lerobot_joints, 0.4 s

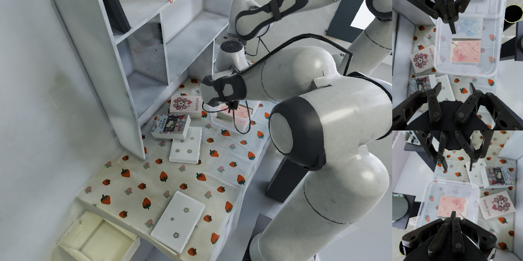R joints 11 -13 -14 -144 17 123 -111, 403 -253 218, -11 32 -94, 98 16 -6, 0. L joints -24 2 -22 -132 -3 143 44, 389 -101 208, 7 -15 -99, -100 -6 -6, 79. Camera 153 578 989, 28 -53 -80, -89 -46 0
{"right_j1.pos": 11.2, "right_j2.pos": -13.0, "right_j3.pos": -13.9, "right_j4.pos": -144.2, "right_j5.pos": 17.3, "right_j6.pos": 123.2, "right_j7.pos": -111.4, "right_grip.pos": 0, "left_j1.pos": -23.7, "left_j2.pos": 2.0, "left_j3.pos": -21.7, "left_j4.pos": -131.9, "left_j5.pos": -3.4, "left_j6.pos": 142.6, "left_j7.pos": 44.0, "left_grip.pos": 90}

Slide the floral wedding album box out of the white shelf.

{"right_j1.pos": 20.4, "right_j2.pos": -8.0, "right_j3.pos": -0.7, "right_j4.pos": -142.5, "right_j5.pos": 8.2, "right_j6.pos": 142.5, "right_j7.pos": -104.1, "right_grip.pos": 0, "left_j1.pos": -19.5, "left_j2.pos": -10.7, "left_j3.pos": -9.8, "left_j4.pos": -149.7, "left_j5.pos": -35.4, "left_j6.pos": 150.4, "left_j7.pos": 80.8, "left_grip.pos": 74}
